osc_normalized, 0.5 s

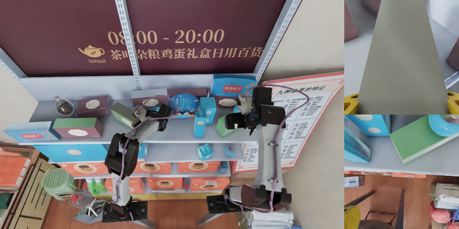R 273 -295 565, 45 0 -89, 1 -100 0, 94. L 426 182 408, 53 72 -44, 82 -57 4, 53. Camera -124 15 1244, 56 -2 -83, -7 -100 -2

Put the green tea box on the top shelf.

[0.000, 0.000, 0.000, 0.000, 0.000, 0.000, -1.00, 0.001, -0.001, 0.003, 0.003, 0.011, 0.002, 0.22]
